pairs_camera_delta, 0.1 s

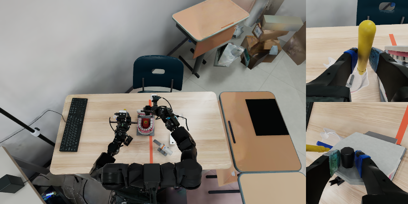R -49 45 1222, -58 -8 81, 81 -4 58, 19. L -175 71 1209, 2 -61 79, 100 4 0, 16. Camera 1295, 1 -49 -87

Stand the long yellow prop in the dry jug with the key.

R: position x=+1 y=+21 z=-2 rotation rx=+10.1 ry=+0.4 rz=+0.3 grip=-19 | L: position x=-20 y=-2 z=+10 rotation rx=-0.9 ry=-1.1 rz=-2.4 grip=-16
